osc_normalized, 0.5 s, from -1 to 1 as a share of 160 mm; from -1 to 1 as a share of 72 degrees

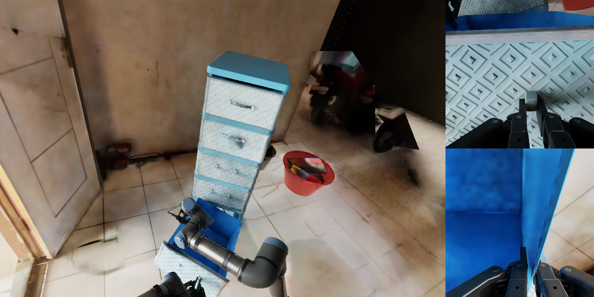R 635 113 292, 52 -6 -85, 39 90 17, 7. L 234 41 241, 89 -28 -37, -38 -90 -23, 14. Camera -272 144 1465, 81 -14 -57, -5 -98 17

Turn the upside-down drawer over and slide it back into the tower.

[0.087, 0.065, -0.397, -0.147, 0.022, 0.069, 0.99, 0.141, -0.186, -0.229, -0.141, 0.017, 0.069, 0.99]
